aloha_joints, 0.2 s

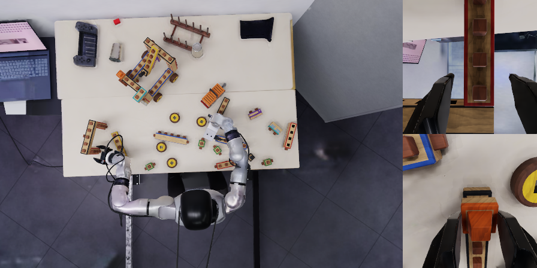R joints -92 -28 89 62 2 -42 71, 352 -102 49, -2 2 -100, 52 86 1, 31. L joints -35 93 -59 1 55 23 -60, 258 471 102, 28 82 -50, -95 32 -1, 50. Camera 240 -24 1505, 5 -1 -100, -9 -100 0
[-0.612, 1.626, -1.021, 0.021, 0.961, 0.409, -1.044, 0.61, -1.598, -0.480, 1.549, 1.078, 0.041, -0.741, 1.247, 0.37]

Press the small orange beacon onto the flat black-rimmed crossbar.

[-0.612, 1.626, -1.021, 0.021, 0.961, 0.409, -1.044, 0.62, -1.591, -0.486, 1.555, 1.050, 0.035, -0.723, 1.236, 0.00]
